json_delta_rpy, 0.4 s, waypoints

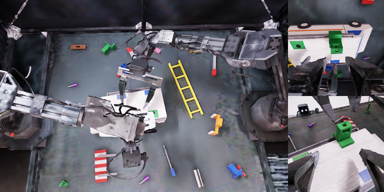R 30 50 142, -88 29 -38, 31 95 2, 68. L -32 77 182, 30 13 -95, -15 98 9, 37. Camera -188 29 822, 34 -2 -94, -3 -100 1

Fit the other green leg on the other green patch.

{"right": {"position": {"x": -0.3, "y": 0.0, "z": 0.1}, "rotation": {"roll": 0.0, "pitch": -0.1, "yaw": 0.0}}, "left": {"position": {"x": 4.4, "y": 19.9, "z": 33.6}, "rotation": {"roll": -1.1, "pitch": 0.1, "yaw": 3.9}}}
